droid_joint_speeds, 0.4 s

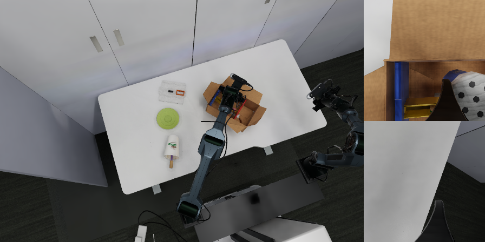R joints -33 83 -35 13 12 -73, 288 -472 244, 49 -27 -83, 38 -79 48, 54. L joints -41 157 -143 -2 55 12, 464 -104 139, 26 -32 -91, -77 -64 0, 44. Camera 48 321 1455, 26 -9 -96, -32 -95 0

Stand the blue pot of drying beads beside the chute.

[0.00, 0.00, 0.00, 0.00, 0.00, 0.00, 0.46, 0.03, 0.11, -0.01, -0.06, -0.13, 0.13, 1.00]
